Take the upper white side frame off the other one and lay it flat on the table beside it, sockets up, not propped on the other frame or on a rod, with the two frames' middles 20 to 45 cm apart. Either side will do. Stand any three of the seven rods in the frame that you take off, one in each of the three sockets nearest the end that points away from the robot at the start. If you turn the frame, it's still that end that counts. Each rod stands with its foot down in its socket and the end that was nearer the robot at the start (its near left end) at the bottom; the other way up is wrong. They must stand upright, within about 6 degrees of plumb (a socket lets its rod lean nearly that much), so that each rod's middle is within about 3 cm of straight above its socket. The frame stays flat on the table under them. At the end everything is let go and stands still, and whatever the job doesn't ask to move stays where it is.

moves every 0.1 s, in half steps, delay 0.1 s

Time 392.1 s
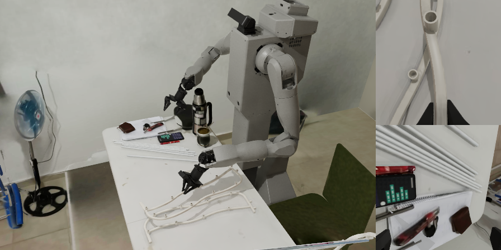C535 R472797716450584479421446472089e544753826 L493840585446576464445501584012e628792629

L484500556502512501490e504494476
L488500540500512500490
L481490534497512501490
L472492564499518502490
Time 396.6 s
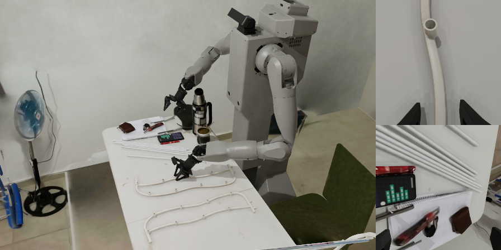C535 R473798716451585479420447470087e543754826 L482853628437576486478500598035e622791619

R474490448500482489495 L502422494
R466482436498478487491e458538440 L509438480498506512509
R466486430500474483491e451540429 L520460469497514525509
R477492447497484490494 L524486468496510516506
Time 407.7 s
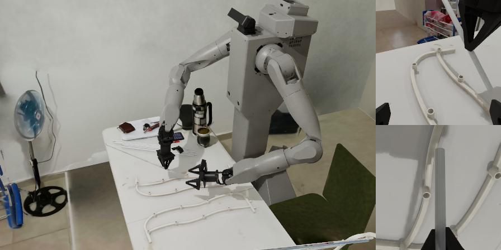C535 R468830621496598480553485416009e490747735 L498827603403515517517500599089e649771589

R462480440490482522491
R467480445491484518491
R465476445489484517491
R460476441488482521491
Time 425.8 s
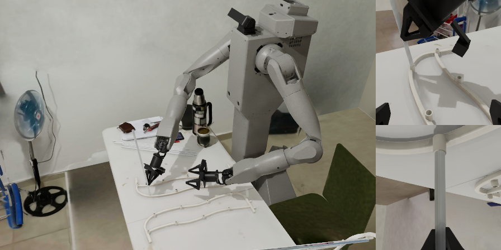C535 R447832592465567435588499452009e499755723 L498827603403515517517500599089e649771589

R494492498
R494492498
R492494497
R489496494502500501491
R490496488505500498491
R491498495504502501491
R499500504499502504491
R506502506494500504491
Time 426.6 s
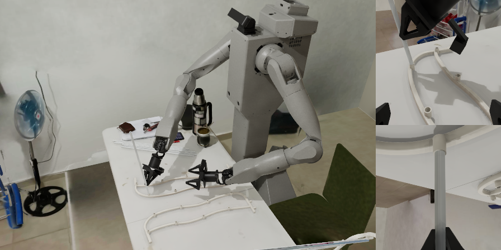C535 R445832591465569436587499451009e499754721 L498827603403515517517500599089e649771589

R500500506
R497498503497500501491
R496496501
R496496501
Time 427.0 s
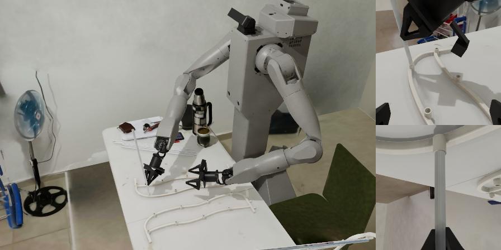C535 R446832592464566434587499451009e500755723 L498827603403515517517500599089e649771589

R496498501
R496496501
R497496501
R498496499
R495498502
R496498501
R496496501
R496496501
R496496501
R496496501
R496496501
R493488495
R491478490
R493470491
R495460492
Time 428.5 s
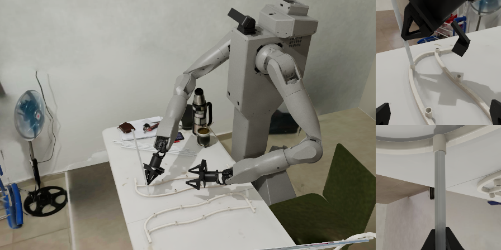C535 R446831592465567435587499452009e499755723 L498827603403515517517500599089e649771589

R495442492
R492434493
R491452497
R491474497
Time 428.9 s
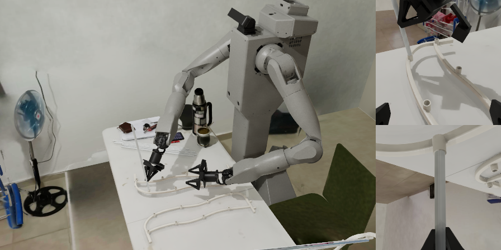C535 R446823591464567434587499452009e497753725 L498827603403515517517500599089e649771589

R497492497
R499494497
R499494496
R499496496
R499496496
R499494496
R501494496
R501494496
R499496497
R499494496
R499496496
R499512496
R499528496
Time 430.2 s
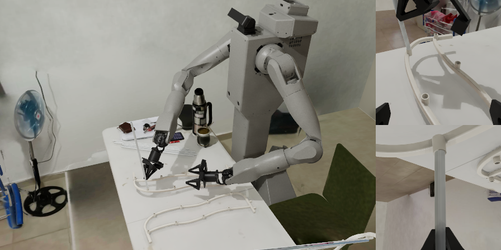C535 R445821591464566434587499451009e496752726 L498827603403515517517500599089e649771589

R501538496
R509538493
R510524489
R509516488
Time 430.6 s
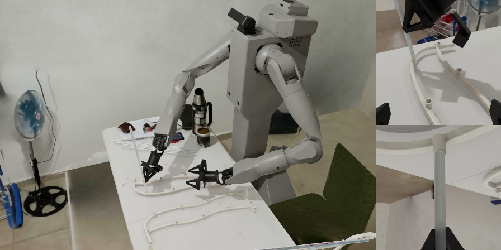C535 R443829593463567435587500450009e498754724 L498827603403515517517500599089e649771589

R507512488
R507508488
R505508493
R507512498499500502491
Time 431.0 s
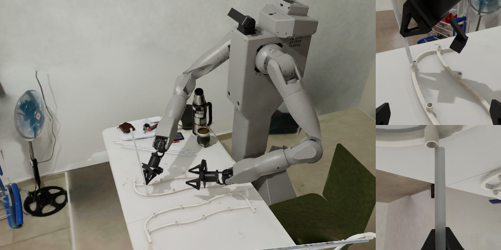C535 R444830592464566434587499451009e499755722 L498827603403515517517500599089e649771589

R510514502497500503491
R511518504494498504491
R512520507495498502491
R509516505495500502491
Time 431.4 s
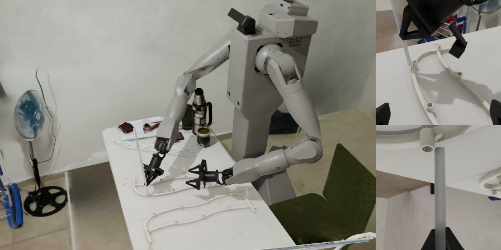C535 R445832591463563432587499452009e500756722 L498827603403515517517500599089e649771589

R501504503
hold
hold
hold
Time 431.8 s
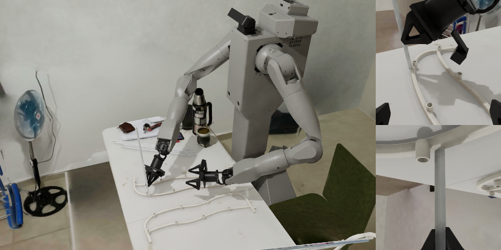C535 R446834592462561431587499452009e501757723 L498827603403515517517500599089e649771589

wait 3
R496486494503500499491
R495472490506500496491
R491458490513500492491
R483444489519500490491
R481450489516500491491
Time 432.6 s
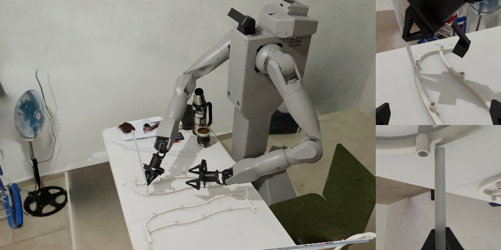C535 R445832593465569437587499451009e499754722 L498827603403515517517500599089e649771589

R476462489515500493491
R495488490508498495491
R508506490
R514516497
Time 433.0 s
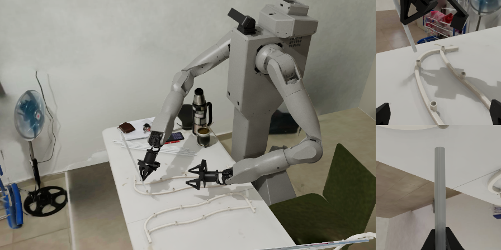C535 R440825593467575443587501450009e496749719 L498827603403515517517500599089e649771589

R515512495
R511504493
R507498492
R508498490
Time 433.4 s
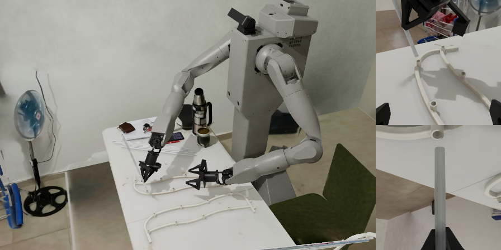C535 R441827593468576443587500451009e497750719 L498827603403515517517500599089e649771589

R508498490
R508498490
R510498491
R507496492
R506498494
R504498495
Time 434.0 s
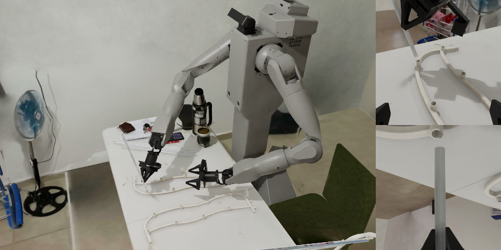C535 R441827593468576443587500451009e497750719 L498827603403515517517500599089e649771589

R506498494
R506498496
R504500495
R501500496
R504498495
R503498497
R503498497
hold
R501502504
R500506511
R499508515
R499508515
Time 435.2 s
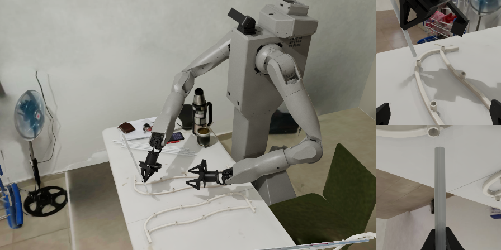C535 R442827592468575442587500451009e497750719 L498827603403515517517500599089e649771589

R497514514
R497516508
R499512502
R501506503
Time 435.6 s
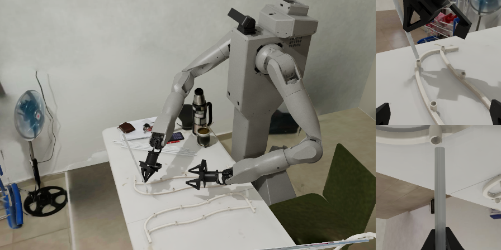C535 R442829594468575442587499451009e497751721 L498827603403515517517500599089e649771589

hold
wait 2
R502506501
R503512499
R504514499
